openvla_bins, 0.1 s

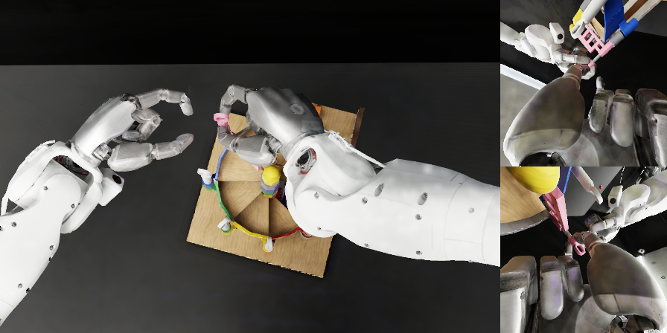R -41 -66 817, -68 4 73, -20 95 -24, 11, tips -44 -85 192, -42 -103 193, -26 -77 96, -8 -80 90, 10 -86 79. L -93 -61 818, 96 2 28, -4 -98 21, 29, tips -47 77 194, -46 113 194, -25 79 99, -6 81 93, 14 87 84. Camera 1030, 0 -20 -98

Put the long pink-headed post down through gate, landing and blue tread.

128 128 129 128 128 128 0 128 128 128 128 128 128 128 128 128 128 128 128 128 128 128 128 128 128 128 128 128 81 128 128 128 128 128 128 128 128 128 128 128 128 128 128 128
